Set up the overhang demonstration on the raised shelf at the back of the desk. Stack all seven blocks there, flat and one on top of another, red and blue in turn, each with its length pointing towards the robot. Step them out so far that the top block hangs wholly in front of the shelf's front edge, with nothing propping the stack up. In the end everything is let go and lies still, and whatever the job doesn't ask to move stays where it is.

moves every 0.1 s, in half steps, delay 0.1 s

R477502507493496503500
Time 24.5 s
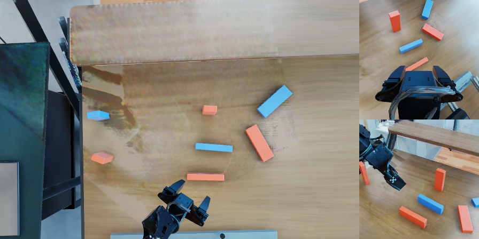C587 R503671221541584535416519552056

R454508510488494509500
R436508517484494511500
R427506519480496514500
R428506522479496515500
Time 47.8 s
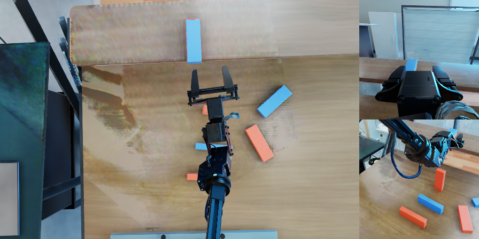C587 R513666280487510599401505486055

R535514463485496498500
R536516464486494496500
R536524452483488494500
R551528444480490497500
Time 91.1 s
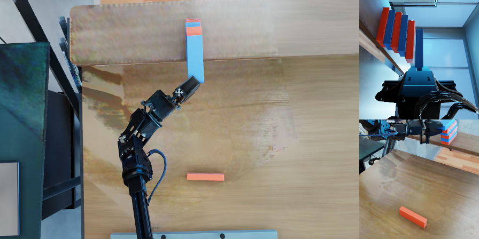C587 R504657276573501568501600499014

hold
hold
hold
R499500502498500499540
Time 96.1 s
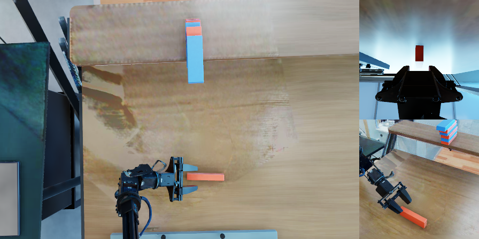C587 R504700226582557499499499400041

R500534500
R500524500
R498512503502500501466
R498504503503500502466
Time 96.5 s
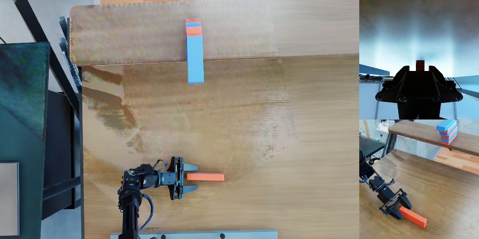C587 R504706225583556498499498400029

R498500503503498502478
R499500502502500501493
R499500502502498501493
R499500502502498504493
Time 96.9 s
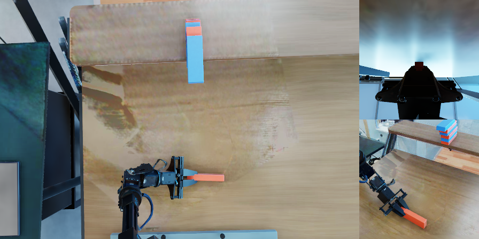C587 R504706226582557499499499400014

R501484498505496510490
R500468496509492520490
R501458498515490526490
R504456500517490529490
R503458502521490531490
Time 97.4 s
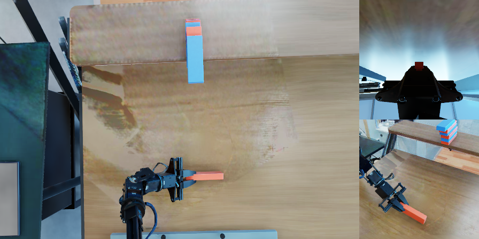C587 R503700226570571510504510401014

R502456504522490530490
R501458505523490528490
R503456507525490527490
R503456507525490527490
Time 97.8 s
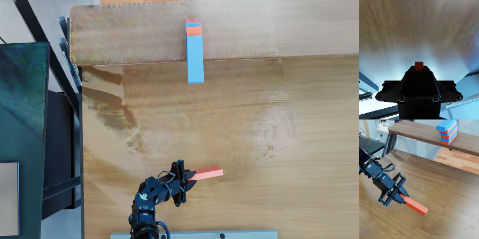C587 R503691228549582530507531405014

R502458508525490527490
R503456511529490525490
R504454512530490523490
R504454512529490522490
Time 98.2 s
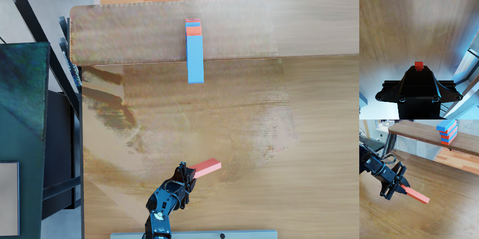C587 R502683231532582548507548413014

R505454515530490520490
R506452518531490519490
R505450519532488517490
R505448522533486515490
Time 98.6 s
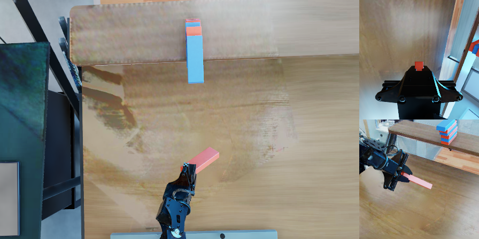C587 R502672235513571570505570428014

R505446522533486515490
R507442527532486513490
R505438534533486511490
R508442537533484508490
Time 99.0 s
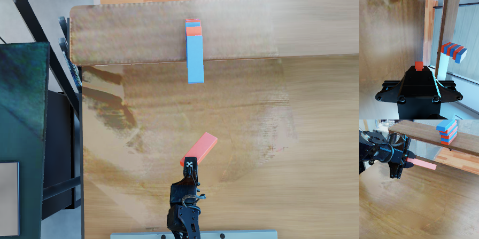C587 R502664239499557582505582443014

R508446537533480508490
R508448540531480510490
R510450541529480506490
R511454547527478505490
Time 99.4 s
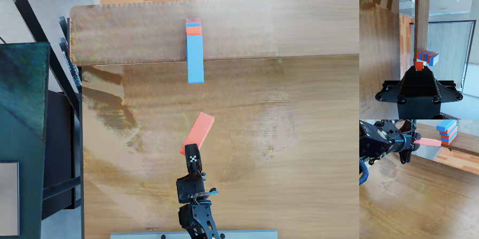C587 R503652247481535592505594465014

R509458550527476505490
R509472557526474504490
R507480561525472506490
R508496537512484503490
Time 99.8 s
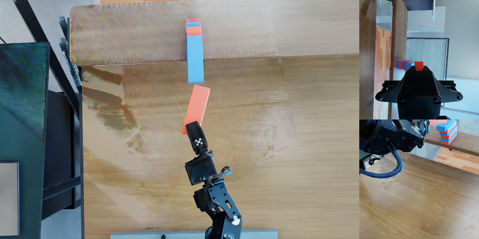C587 R503645258461515591505599486014

R511508532508486502490
R504512535510480504490
R507516539510482506490
R507514523505492503490
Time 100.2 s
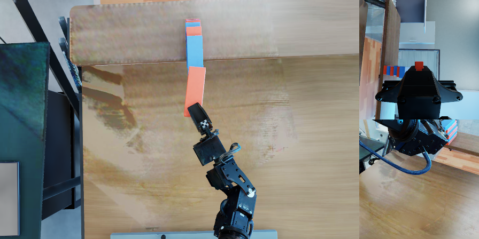C587 R503647265449507586503600493014

R504512516504492500490
R505510515506492501490
R505514515503492502490
R503514514503494502490
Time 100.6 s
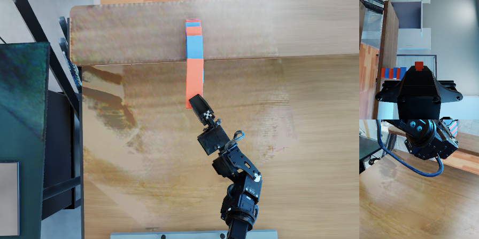C587 R504649268444504583501600496014

R503512514504494500490
R504512512503494502490
R504510512503494502490
R504508509
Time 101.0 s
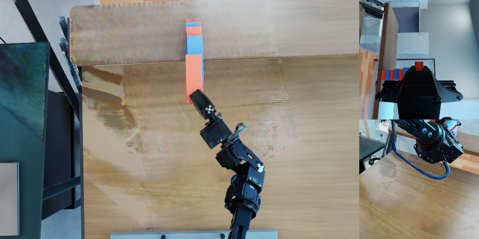C587 R504651270440500580498600499014

R501506505
hold
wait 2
R504504505
R506508509502504501490
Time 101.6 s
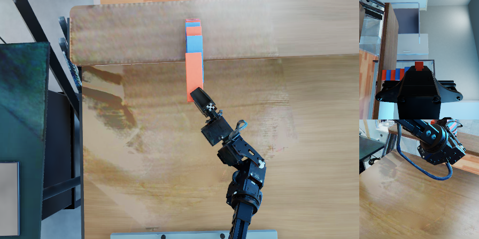C587 R504651271440500580499600499015

R506506506
R503508502
R501506503
R502504504
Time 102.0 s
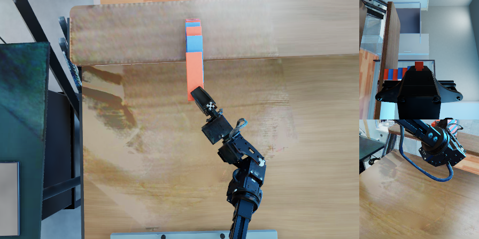C587 R504654271440501580500600499015

hold
hold
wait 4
R502502501500500500540
R501502498500500500540
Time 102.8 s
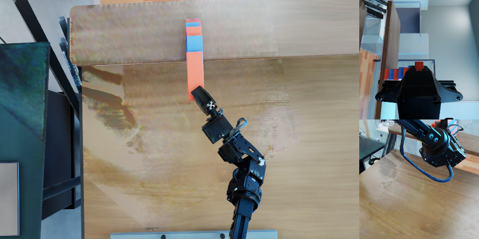C587 R504654272440500580500600499022

R501500498500500500534
R498500499500500500514
R492500479
R485500460
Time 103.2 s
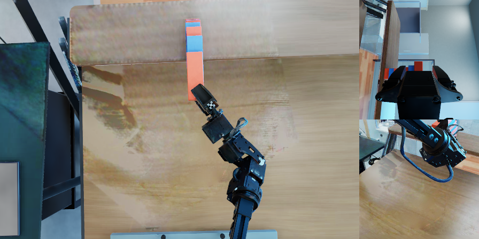C587 R504653271440500580500600501055

R480492445497500501500
R480484445496498500500
R483484452
R485486463
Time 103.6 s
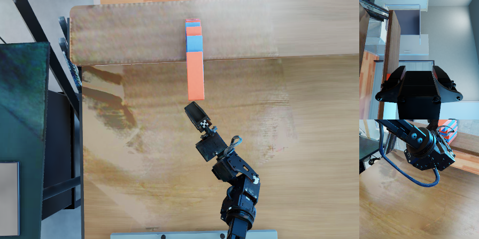C587 R501651262440500580500600499055

R489470465
R490452463
R491462476
R496488491
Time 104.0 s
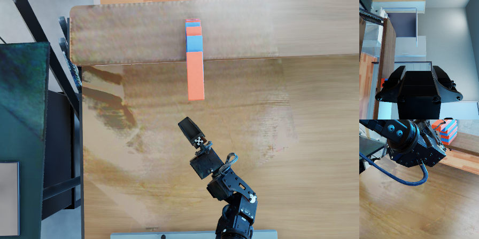C587 R499643256440498580499600502055

hold
R499504497
R499504497
R499504497
hold
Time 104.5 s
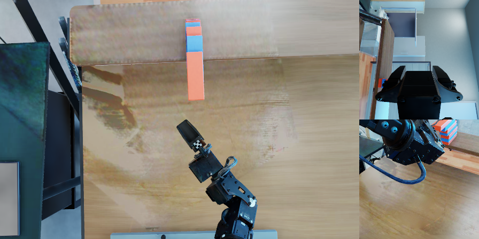C587 R499644255440499580499600501055

hold
hold
hold
hold
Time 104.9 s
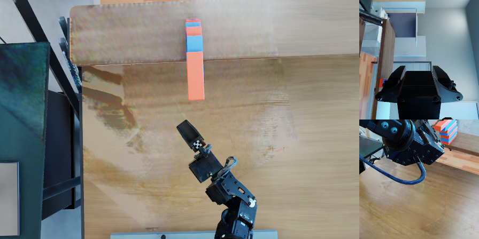C587 R499644255440499580499600501055

hold
hold
hold
hold
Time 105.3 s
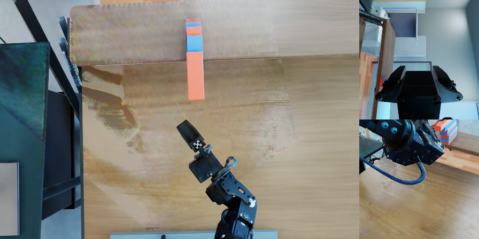C587 R499644255440499580499600501055

hold
hold
hold
hold
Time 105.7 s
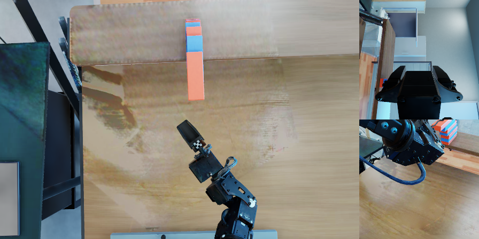C587 R499644255440499580499600500055

done
